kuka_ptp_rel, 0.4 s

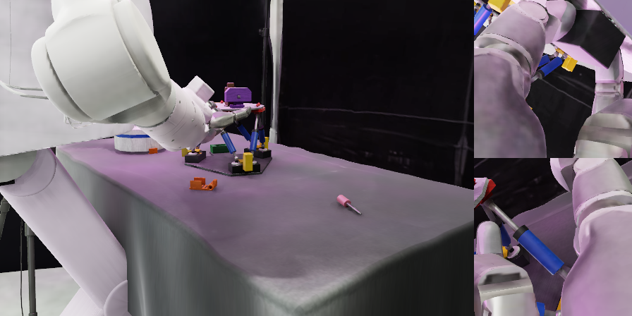R joints -13 -50 58 123 68 5 -2, 349 -129 164, 93 2 36, -7 -97 25, 51, tips -56 -67 199, -53 -127 198, -27 -78 95, -8 -80 90, 11 -87 79. L joints -32 -54 111 103 -110 9 26, 319 339 86, 9 -58 -81, 99 13 2, 22, tips -49 80 192, -48 113 193, -30 81 94, -8 84 90, 10 90 79. Camera -225 -891 267, 58 78 -22, 80 -60 0

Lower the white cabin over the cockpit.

R: GRIP(53.8)
L: PTP_REL {A1 5.89, A2 1.82, A3 -1.81, A4 3.98, A5 2.33, A6 4.57, A7 -6.25}
L: GRIP(0.0)
